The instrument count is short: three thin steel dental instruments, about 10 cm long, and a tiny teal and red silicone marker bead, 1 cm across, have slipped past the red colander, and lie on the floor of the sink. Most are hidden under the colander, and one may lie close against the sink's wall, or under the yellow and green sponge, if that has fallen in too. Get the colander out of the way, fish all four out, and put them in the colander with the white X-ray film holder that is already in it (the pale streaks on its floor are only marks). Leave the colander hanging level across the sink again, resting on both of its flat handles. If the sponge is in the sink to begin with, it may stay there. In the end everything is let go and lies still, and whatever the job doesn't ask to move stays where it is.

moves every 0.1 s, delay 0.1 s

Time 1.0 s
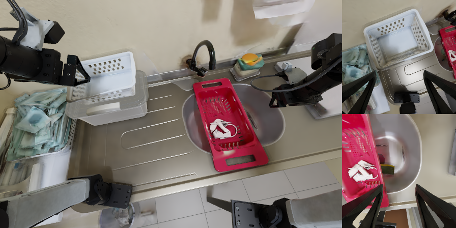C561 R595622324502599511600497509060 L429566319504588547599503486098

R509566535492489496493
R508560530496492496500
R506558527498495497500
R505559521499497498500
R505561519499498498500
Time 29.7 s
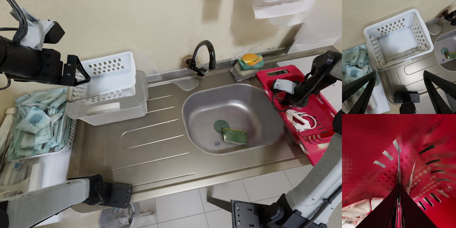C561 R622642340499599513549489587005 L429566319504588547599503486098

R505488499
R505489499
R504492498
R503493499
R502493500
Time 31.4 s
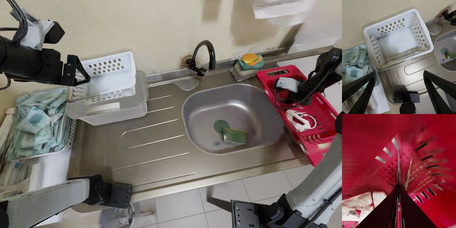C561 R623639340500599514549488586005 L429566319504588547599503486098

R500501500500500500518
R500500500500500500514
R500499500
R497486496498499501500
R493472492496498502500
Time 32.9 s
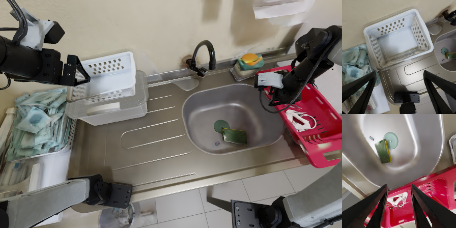C561 R585620326498600506524495597049 L429566319504588547599503486098

R464576495500494497508
R470580498501494497506
R478581497500494497509
R483585495499494497506
R494580490497495497523
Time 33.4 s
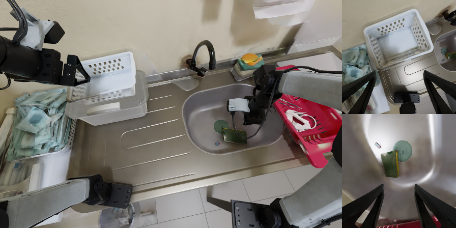C561 R572647321499600503513497599063 L429566319504588547599503486098

R501572487497496497520
R506556487497497497520
R508545484496498498510
R506531486496498498505
R504523487496499499500
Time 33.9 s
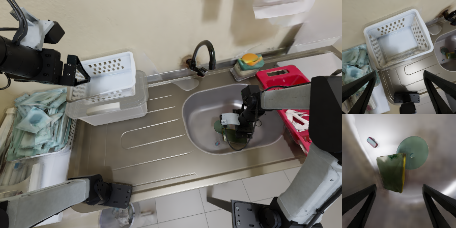C561 R573664318500600502509498600091 L429566319504588547599503486098

R502518487495499499500
R501518486495500499500
R501518484494500499500
R501518483493500499500
R501515484493500499500
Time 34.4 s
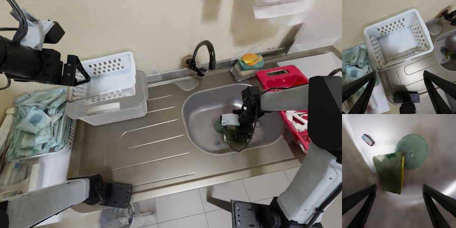C561 R573667317500600502509498600091 L429566319504588547599503486098

R501509490496500499500
R501503495
R500500498
R500500499
hold
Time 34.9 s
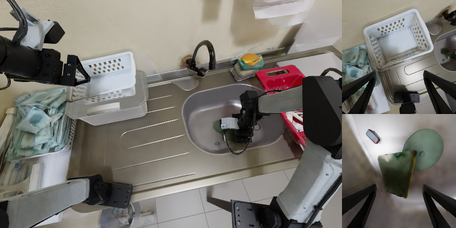C561 R573669315501600498509502600091 L429566319504588547599503486098

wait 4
R500509498
R500520496
R500526496
R500529498
R500518503
R500508506
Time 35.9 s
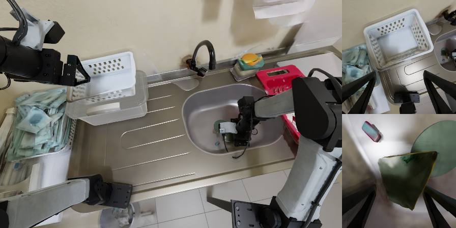C561 R573677312501600496509503600091 L429566319504588547599503486098

R500501506
R500500504
R500500502
hold
R500500501500500500460
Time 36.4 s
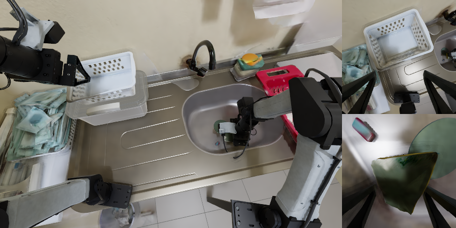C561 R573678313501600498509501600091 L429566319504588547599503486098

R500500501500500500460
R500500500500500500476
R500500500500500500491
R500500501500500500491
R500500501500500500491
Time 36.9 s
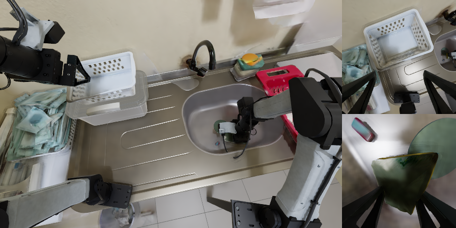C561 R573678313501600498509501600058 L429566319504588547599503486098

R500486498498500500490
R500472495497500500490
R501466509
R502463528
R504472546
R504482548
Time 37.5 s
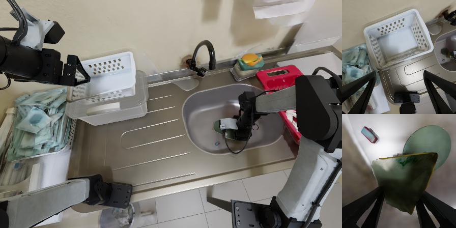C561 R574669321501600499509501600058 L429566319504588547599503486098

R504496541498500500490
R504506534495500501490
R503517524495500501490
R503523520497500500490
R502527505497500500490
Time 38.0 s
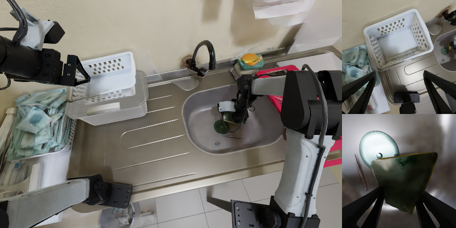C561 R575671340502600501508499600058 L429566319504588547599503486098

R501528497497500500490
R501517498
R501508502
R501501504
R501500504
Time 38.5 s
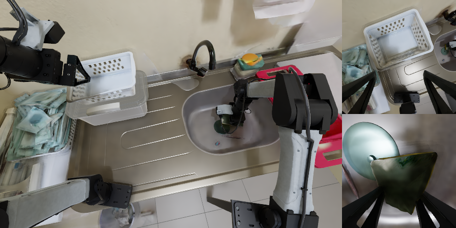C561 R575678338501600498508502600058 L429566319504588547599503486098

R501500503
R501500503
R501500502
R501500502
R501500502
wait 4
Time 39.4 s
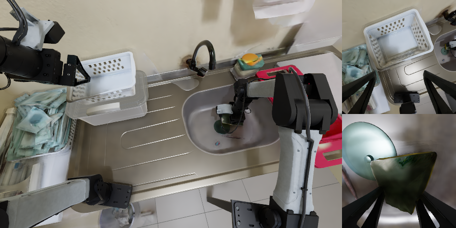C561 R575678339502600499508501600057 L429566319504588547599503486098

hold
hold
R500500500499500500525
R500500500499500500525
R500499499499500500517
R500499495
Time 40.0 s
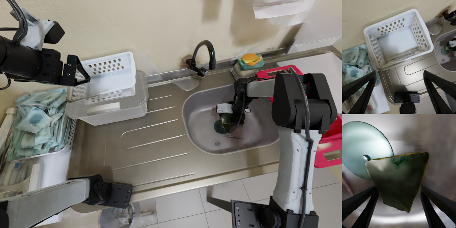C561 R575678340502600500508500600081 L429566319504588547599503486098

R499484492497500501500
R499469489496501501500
R499449493
R499429500501501500500
R498428495505502500487
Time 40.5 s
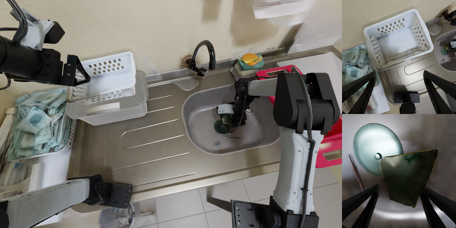C561 R575672336501600493509507599081 L429566319504588547599503486098

R497436486507504500487
R494460463504505500472
R492480448502506500478
R492494449502506500471
R493499459505506500482
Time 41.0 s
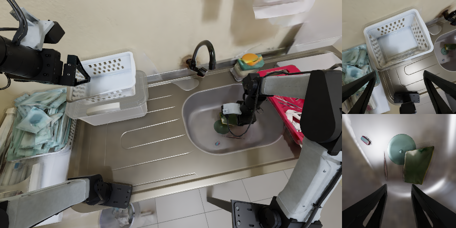C561 R574659320501600493512507599040 L429566319504588547599503486098

R495507483508505500490
R496516498509504500500
R497523510509503500500
R497530510507502500500
R497533503503502500500
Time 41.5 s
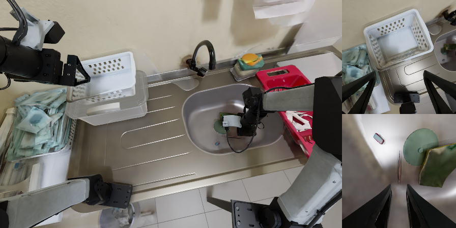C561 R574666314502600498515502599030 L429566319504588547599503486098

R496531498500502501500
R497518500
R497507502
R497500503503502500500
R497499502503502500500
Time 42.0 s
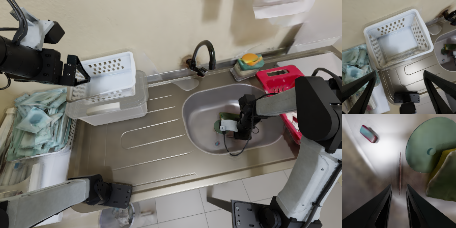C561 R574674313502600497515503599030 L429566319504588547599503486098

R497499501
R497498500
R497498500
R497497501
R497497502
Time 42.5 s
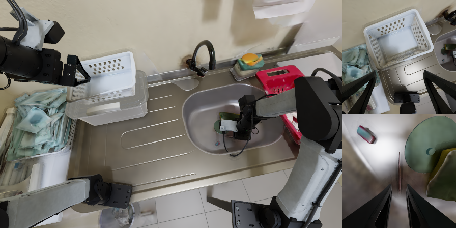C561 R573675312502600497517503598030 L429566319504588547599503486098

R498496503
R499496503
R500496503
R500497502
R500498502
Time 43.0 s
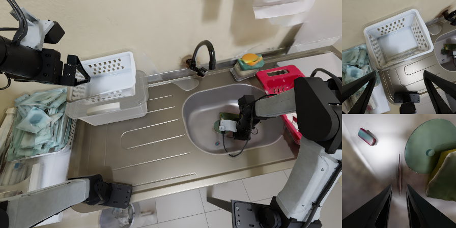C561 R573674313502600498517502598030 L429566319504588547599503486098

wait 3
R500504500
R499509501499499501500
R499513501
R499517500
R499519500
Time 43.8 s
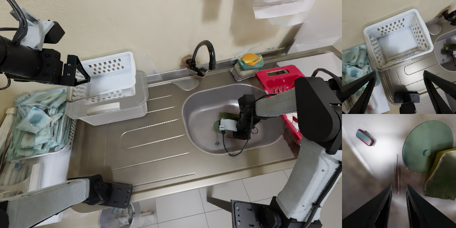C561 R573674314502600500517500598030 L429566319504588547599503486098

R499520499
R499517500
R499516500
R499513500
R499512499
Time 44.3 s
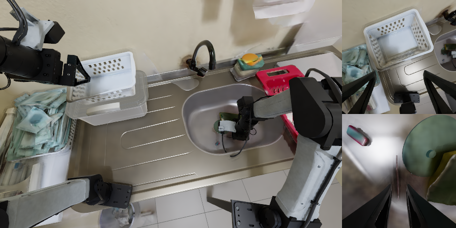C561 R573677314502600499517500598030 L429566319504588547599503486098

R499511499
R499511498
R499511498
R499510498
R499509497
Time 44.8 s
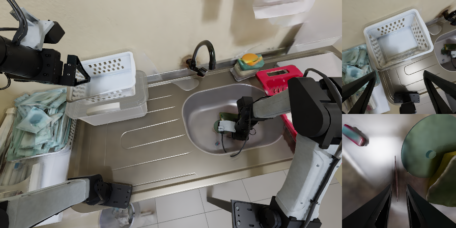C561 R573679314502600499517501598030 L429566319504588547599503486098

R499504498
hold
R500502500
R500504500
R500504500
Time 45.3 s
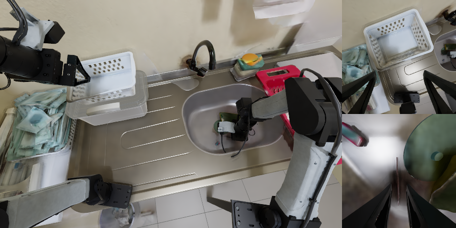C561 R573680314501600498517502599030 L429566319504588547599503486098

R500504500
R500504499
R500504500
R500504499
R500503499
R500503500
R500504500
R500504499500499500470
R500504500500499500470
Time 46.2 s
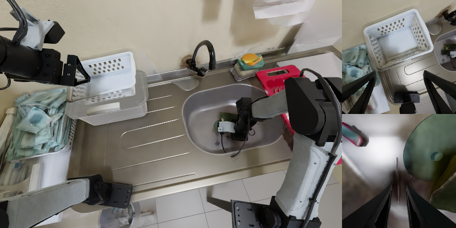C561 R573680315501600499517501599012 L429566319504588547599503486098

R500504495499500500489
R500504492
R500504492
R500504492
R500504492
R500504492
R500504492
R500504492
R500504492
R500504492
R500490487496500500496
R499476483494500500496
R499451482493501500496
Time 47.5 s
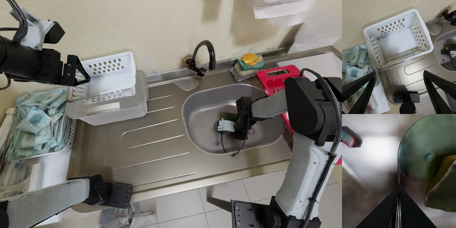C561 R573680314501600498516502599005 L429566319504588547599503486098

R500426485494501500496
R501407497499502500496
R502401501500503500496
R503403500500504500496
R503406497499505500496
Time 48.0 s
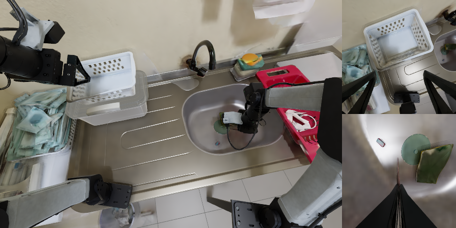C561 R573651316501600499516501599005 L429566319504588547599503486098

R505407495499505500496
R507406496499505499496
R523413503501506499496
R538420509503506498496
R558443513503506497496
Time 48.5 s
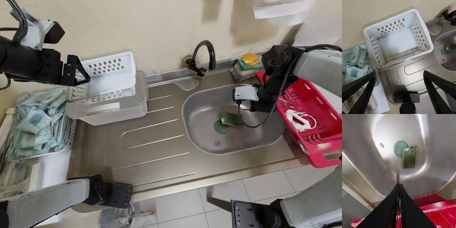C561 R578618325501600506521494598005 L429566319504588547599503486098

R569465516503504497496
R574489516500503497496
R576499518499502497496
R570501519501502496496
R564501520503501496496
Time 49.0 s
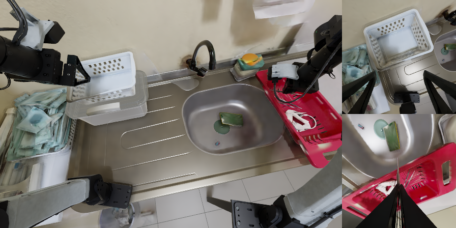C561 R609612336505599511530488595005 L429566319504588547599503486098

R547513512500501498496
R534524508496501500496
R518536502493500502496
R510541500492500503496
R505540497493501503496
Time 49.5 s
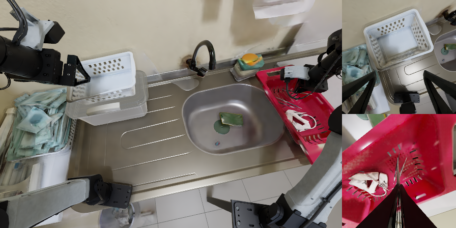C561 R622626340503600505532494595005 L429566319504588547599503486098

R505538499494501502496
R505529500496501501496
R505524500497501501496
R505510500
R506498501
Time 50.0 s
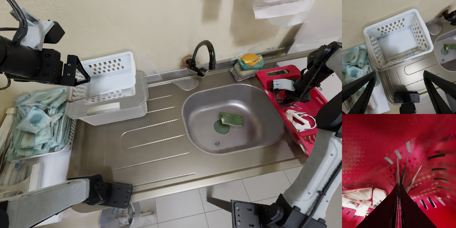C561 R622641340498600497531504595005 L429566319504588547599503486098

R508494501501501497496
R508494501501501497496
R507495500500501497496
R506495500500501497496
R506495499500501497496
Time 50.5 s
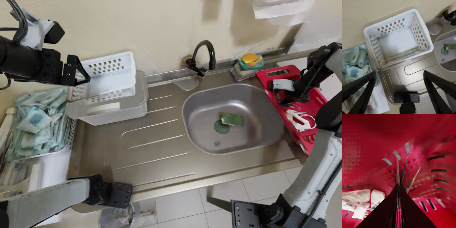C561 R622641340498600498531503595005 L429566319504588547599503486098

R505496498
R504496499
R503496499
R502497499
R501497499
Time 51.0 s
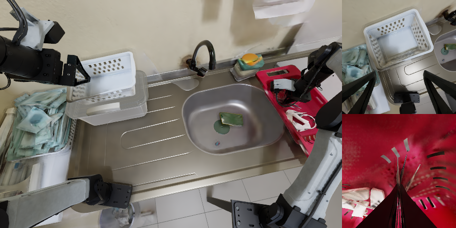C561 R623641340499600498531503595005 L429566319504588547599503486098

R501497500
R501497500
R501497500
R500497500
R501497500
R500497500
R500497500
R501497500
R500498500
R500498500
R500498500
R500498500
hold
R498498501
R497498501
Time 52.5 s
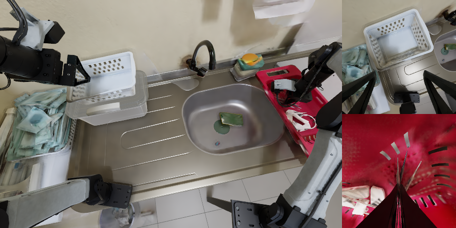C561 R624640340501600497532503595005 L429566319504588547599503486098

R497498501
R497498501501500502518
R497499501501500502518
R497499501500500502514
R498499501
R497484501503504500500
